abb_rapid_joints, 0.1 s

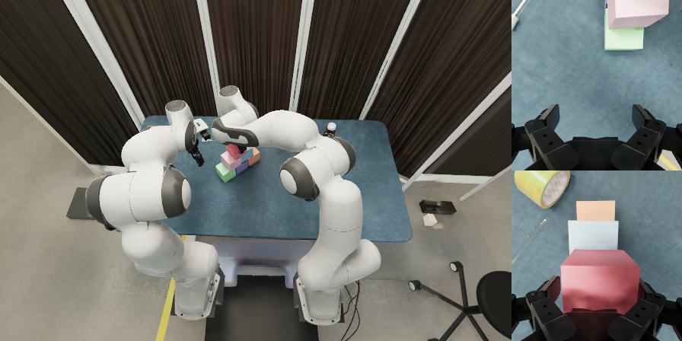R joints 18 27 18 -98 -10 123 47, 549 118 183, -1 -1 -100, -79 -61 1, 85. L joints -2 -4 7 -140 1 136 11, 473 293 189, 0 0 -100, -78 -63 0, 85. Camera -195 -17 1216, 51 3 -86, 4 -100 -2
T_ROB_R: MoveAbsJ [18.3,27.1,17.9,-98.4,-9.6,123.2,46.7], vmax, fine, tool0;
T_ROB_R: g_MoveTo 84.9;
T_ROB_L: MoveAbsJ [-1.6,-4.0,7.0,-139.9,0.6,135.9,10.8], vmax, fine, tool0;
T_ROB_L: g_MoveTo 84.9;

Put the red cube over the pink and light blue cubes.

T_ROB_R: MoveAbsJ [17.9,24.1,18.6,-96.5,-8.3,118.9,45.9], vmax, fine, tool0;
T_ROB_R: g_MoveTo 84.8;
T_ROB_L: g_MoveTo 85.0;
